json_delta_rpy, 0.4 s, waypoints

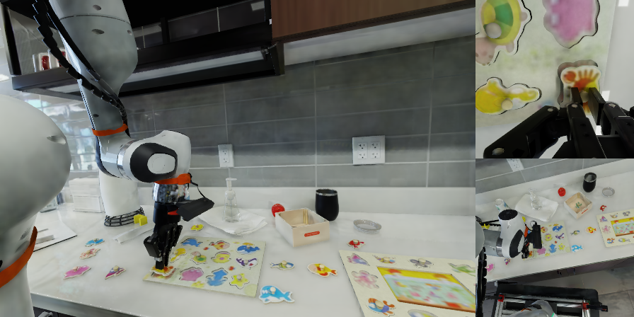R 316 105 35, -17 11 -98, -97 -21 15, 11. Camera -8 -313 352, 88 46 -11, 46 -89 -7

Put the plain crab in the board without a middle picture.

{"arm": {"position": {"x": 1.4, "y": -1.8, "z": -5.4}, "rotation": {"roll": 0.0, "pitch": 0.1, "yaw": 0.4}, "grip": 0.00}}
